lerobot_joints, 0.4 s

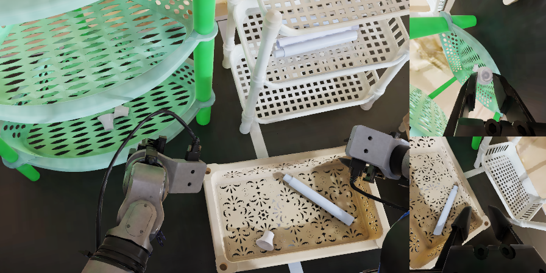R joints -30 -54 16 -51 31 80 20, 259 -105 118, 53 41 -74, 81 -51 30, 29. L joints -35 87 -34 -19 18 13 -47, 321 232 145, 62 -5 -79, -71 41 -58, 25. Camera 41 207 848, 37 -9 -92, -22 -98 1
{"right_j1.pos": -30.2, "right_j2.pos": -54.2, "right_j3.pos": 16.3, "right_j4.pos": -51.2, "right_j5.pos": 30.7, "right_j6.pos": 80.4, "right_j7.pos": 19.7, "right_grip.pos": 36, "left_j1.pos": -35.5, "left_j2.pos": 86.8, "left_j3.pos": -33.7, "left_j4.pos": -18.7, "left_j5.pos": 18.5, "left_j6.pos": 13.2, "left_j7.pos": -46.6, "left_grip.pos": 30}

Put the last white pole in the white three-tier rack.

{"right_j1.pos": -15.5, "right_j2.pos": -45.8, "right_j3.pos": 5.1, "right_j4.pos": -52.1, "right_j5.pos": 44.6, "right_j6.pos": 80.4, "right_j7.pos": 9.9, "right_grip.pos": 37, "left_j1.pos": -35.4, "left_j2.pos": 87.4, "left_j3.pos": -33.2, "left_j4.pos": -18.8, "left_j5.pos": 18.6, "left_j6.pos": 14.0, "left_j7.pos": -46.3, "left_grip.pos": 0}
